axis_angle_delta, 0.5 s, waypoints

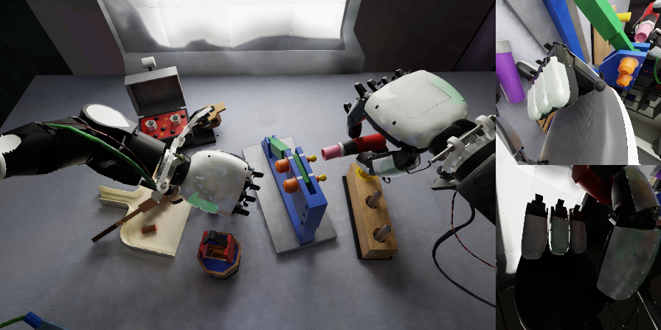R 449 -131 133, 11 73 -68, -88 -25 -41, 23, tips 47 96 69, 48 47 72, 23 73 8, 36 71 -7, 49 71 -22. L 450 93 12, 11 3 -99, -33 -94 -6, 20, tips 28 -96 75, 28 -48 77, 18 -73 13, 35 -70 1, 50 -70 -13. Camera 166 30 500, 57 2 -82, -2 -100 -4

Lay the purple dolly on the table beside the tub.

right position: 0.0 0.0 0.0; gripper: 0.0; thumb: 0.0 0.0 0.0
left position: -0.5 0.8 13.5; rotation: 0.30 -0.51 -0.80 32.8; gripper: 0.0
